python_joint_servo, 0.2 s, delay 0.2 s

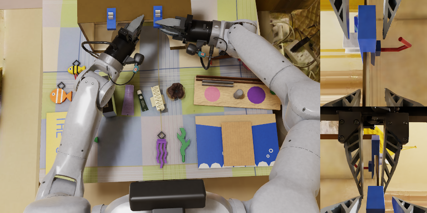R joints -27 -57 -6 -53 -39 -45 -44, 531 -6 238, 23 97 1, 1 -1 100, 23. L joints 83 -72 -71 -91 70 -16 -3, 557 49 234, 83 -56 0, 0 0 -100, 19. Camera 91 11 1116, 22 -1 -98, -5 -100 0
right.servo_j([-0.464, -0.992, -0.107, -0.929, -0.686, -0.789, -0.767])
right.gripper.move(0.023)
left.servo_j([1.445, -1.264, -1.245, -1.597, 1.228, -0.273, -0.052])
left.gripper.move(0.019)

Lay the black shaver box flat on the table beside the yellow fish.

right.servo_j([-0.470, -0.944, -0.107, -1.012, -0.677, -0.756, -0.744])
right.gripper.move(0.024)
left.servo_j([1.502, -1.238, -1.263, -1.664, 1.219, -0.266, -0.051])
left.gripper.move(0.020)
